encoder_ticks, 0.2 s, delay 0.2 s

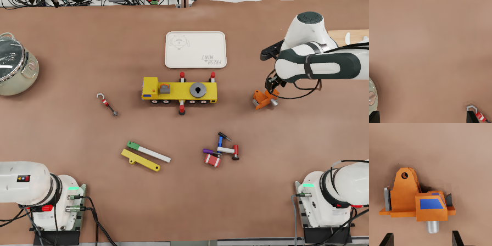R joints 14 -1 7 -143 1 135 -8, 399 -368 126, -12 -4 -99, 48 -88 -2, 63. L joints 1 10 -5 -91 3 102 7, 621 510 371, 1 3 -100, -20 -98 -3, 89. Camera -86 10 1033, 35 1 -94, -1 -100 -1
2211,2039,2124,423,2054,3581,1959,63,2061,2164,1994,1011,2085,3208,2133,89

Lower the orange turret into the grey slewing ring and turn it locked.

2203,2047,2125,429,2039,3579,1942,63,2061,2164,1994,1011,2085,3208,2133,89
